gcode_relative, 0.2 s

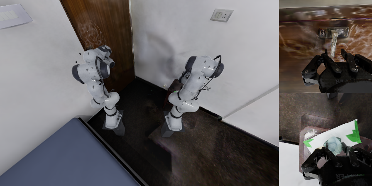R 343 -543 61, 0 0 -100, 34 94 0, 51. L 594 564 470, 73 69 0, 0 0 100, 53. Camera -458 3 1034, 62 4 -79, 4 -100 -2

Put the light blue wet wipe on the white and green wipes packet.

T1 G91 G1 X0.2 Y0.0 Z-10.7 A0.0 B0.0 C0.0 S11.1
T2 G91 G1 X15.6 Y13.3 Z-1.0 A0.0 B0.0 C0.0 S52.6
